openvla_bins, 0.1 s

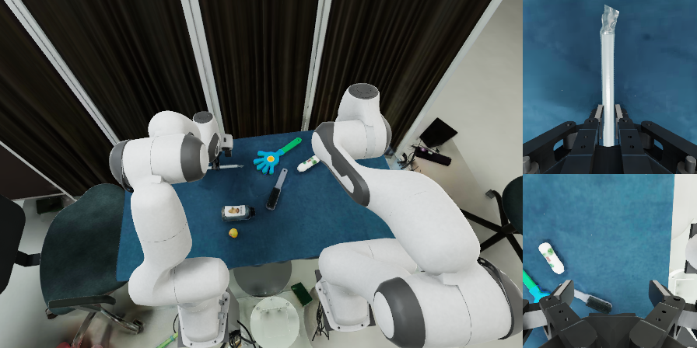R 252 -31 992, 3 51 86, 10 85 -51, 85. L -197 -37 1340, 2 50 86, 7 86 -50, 13. Camera 1155, -2 -51 -86

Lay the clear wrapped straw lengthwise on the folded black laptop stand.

128 128 128 128 128 128 255 127 121 114 128 127 127 38
